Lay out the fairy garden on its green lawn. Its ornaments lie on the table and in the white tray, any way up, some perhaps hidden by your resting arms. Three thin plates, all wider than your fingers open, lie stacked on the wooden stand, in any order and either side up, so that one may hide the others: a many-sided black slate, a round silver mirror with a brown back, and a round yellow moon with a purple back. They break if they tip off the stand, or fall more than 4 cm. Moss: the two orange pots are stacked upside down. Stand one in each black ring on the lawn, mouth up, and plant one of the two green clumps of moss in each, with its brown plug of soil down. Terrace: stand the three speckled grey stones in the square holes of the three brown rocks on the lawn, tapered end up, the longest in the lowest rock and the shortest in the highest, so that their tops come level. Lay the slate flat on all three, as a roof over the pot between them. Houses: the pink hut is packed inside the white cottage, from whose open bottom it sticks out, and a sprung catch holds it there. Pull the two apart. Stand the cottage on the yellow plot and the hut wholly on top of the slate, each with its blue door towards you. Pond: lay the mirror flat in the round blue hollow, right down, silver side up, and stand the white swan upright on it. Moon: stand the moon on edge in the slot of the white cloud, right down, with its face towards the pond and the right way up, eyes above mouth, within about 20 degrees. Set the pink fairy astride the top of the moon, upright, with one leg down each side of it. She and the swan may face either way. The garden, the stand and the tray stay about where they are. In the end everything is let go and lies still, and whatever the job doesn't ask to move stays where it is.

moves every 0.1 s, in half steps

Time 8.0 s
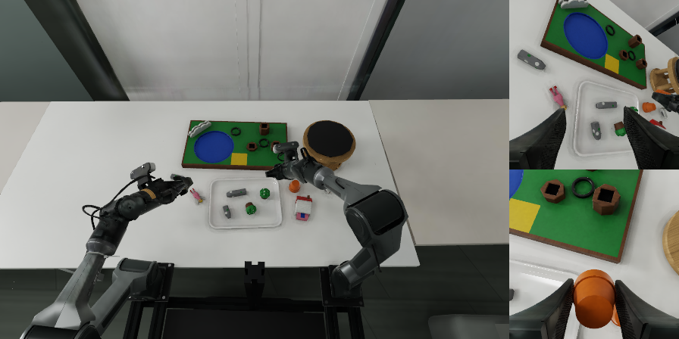C559 R524708375482584551597506523043 L445681347538567563581443512063

R448460531536492527490 L562488545466496461500
R446458529535490529490 L562490547466496459500
R446456529533490533490 L564490549466496459500
R446458527529490534490 L567492550466498459500
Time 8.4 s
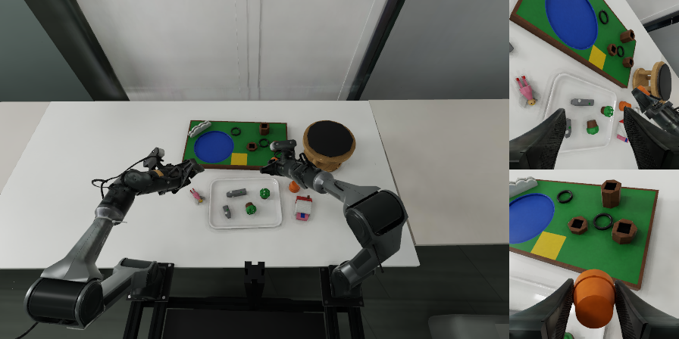C559 R516703380468570564594517528043 L454680355551569552567431526063

R446460527527488536490 L567494552466498459500
R444464525523486536490 L569492554468498457500
R444466521519484536490 L567494556468498457500
R448466521517484537490 L567494558466498457500
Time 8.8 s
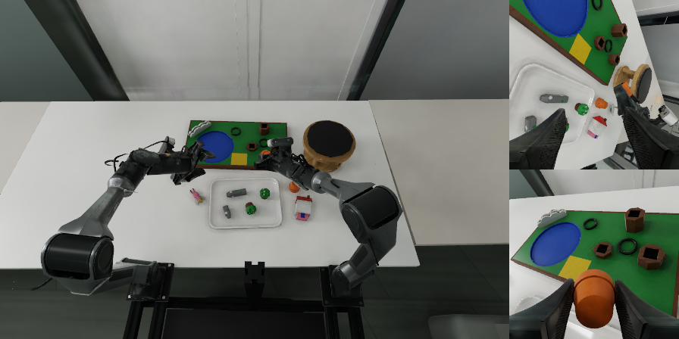C559 R508699384452555568588531536043 L463680366564564542550423540063

R450466520515484539490 L566496561466498457500
R450462522513484539490 L566498561468498457500
R450458524513482539490 L564502563468496457500
R452456522511480539490 L562504563468496457500
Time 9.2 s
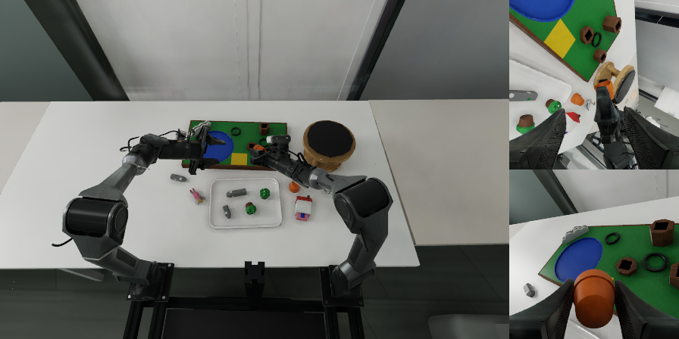C559 R500695388438541567577546544043 L472681377576555534532423555063

R452456520511478539490 L560506563470496456500
R453458518509478539490 L560508561472498458500
R457460514509478537490 L559512553479498466500
R465464509507480532490 L558512541484500473500
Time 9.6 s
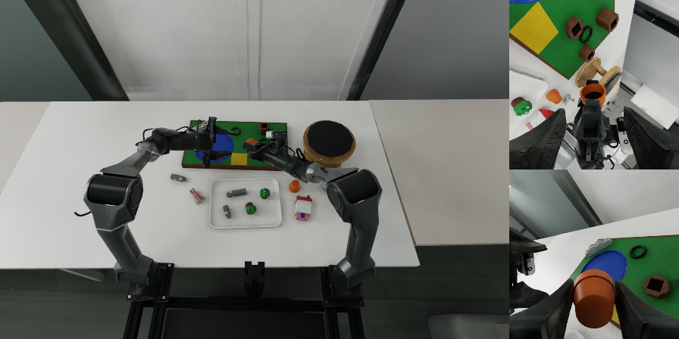C559 R493692392425525561562559552043 L480684388584545530515426566063

R474470504506484524490 L544506524490500481500
R484476501505488516490 L541504512493502487500
R488478501505490512490 L537504509495502490500
R492480501505492510490 L537506507497502494500
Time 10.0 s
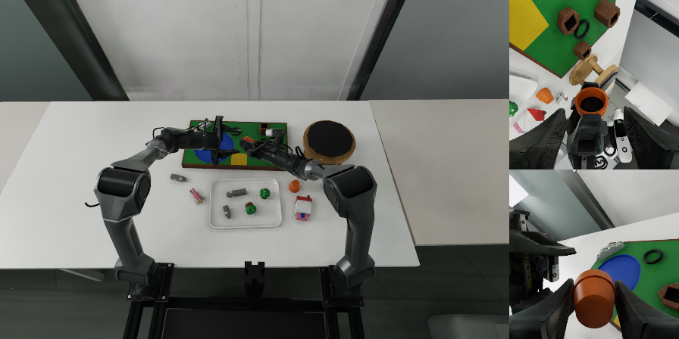C559 R490690393420519558555563555043 L486686391587541529512428568063

R494482499505494508490 L529506506
R496484496505494506490 L525504506
R498484498505496506490 L523504508
R498484498505496506490 L523504508
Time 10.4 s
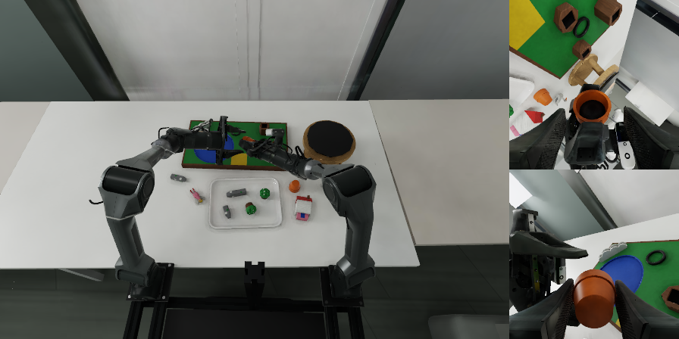C559 R490690393420517557553563556043 L489687392587541529512428568063

R498484498504496504490 L523506508
R498486498 L523506506
R500492498 L518504504
R500494498 L512500503
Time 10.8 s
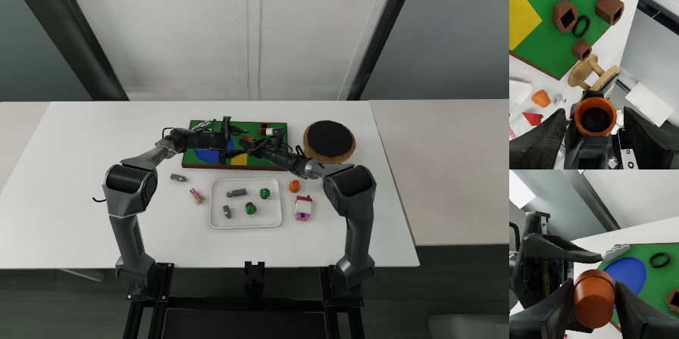C559 R490689393418516556552563558043 L491688392587541529511428569063

R500496500 L510498503
L508498501
L508498501
L508498501
